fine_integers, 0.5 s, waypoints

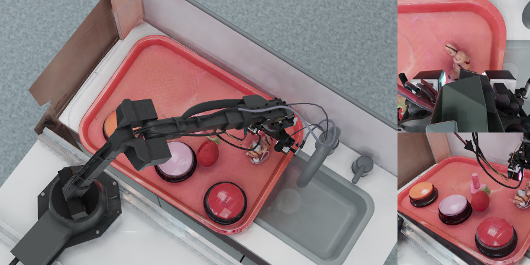R 335 -201 64, 1 -1 -100, 10 -100 1, 42. Camera -36 -329 1341, 22 18 -96, 64 -77 0
33458,-20085,6403,31285,1519,211,4165

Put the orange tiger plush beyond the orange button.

33179,-19932,3621,31395,1490,190,4240
